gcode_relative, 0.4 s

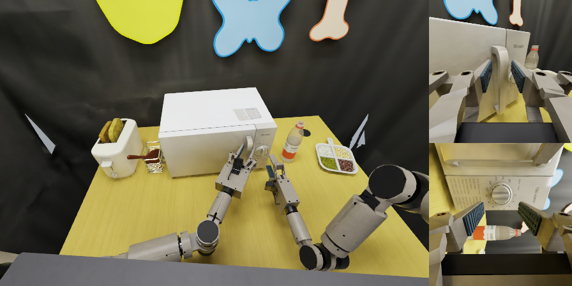R 520 -168 134, 99 17 0, 0 0 100, 55. L 526 -77 190, 93 -38 -2, -38 -93 1, 31. Base. Head 3 45. Camera 75 7 673, 70 5 -71, 6 -100 -2

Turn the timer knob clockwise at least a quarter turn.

T1 G91 G1 X0.0 Y0.0 Z0.0 A0.0 B0.0 C0.0 S55.9
T2 G91 G1 X-2.6 Y1.0 Z2.2 A0.0 B0.0 C0.0 S32.1
